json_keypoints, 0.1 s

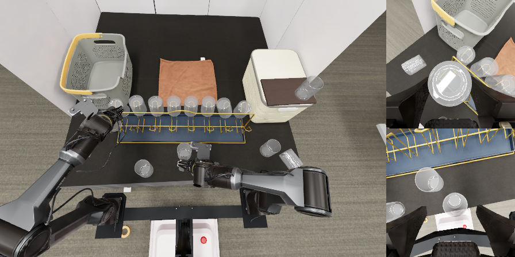R 144 -59 147, 32 -2 -95, -21 -98 -5, 97. L 308 292 247, 51 30 -81, 62 -78 10, 67. Camera 0 0 850, 40 -6 -92, -5 -100 4
{"right": {"points": [106.2, -57.1, 260.7, 156.8, -2.1, 150.0, 132.0, -116.5, 143.9]}, "left": {"points": [247.5, 256.1, 343.5, 335.5, 258.5, 251.0, 281.2, 326.2, 242.2]}}

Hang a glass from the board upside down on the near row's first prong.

{"right": {"points": [101.9, -55.0, 252.7, 153.8, -5.1, 140.0, 130.0, -120.7, 139.6]}, "left": {"points": [249.0, 259.7, 341.7, 334.5, 271.8, 250.1, 287.2, 331.2, 245.4]}}
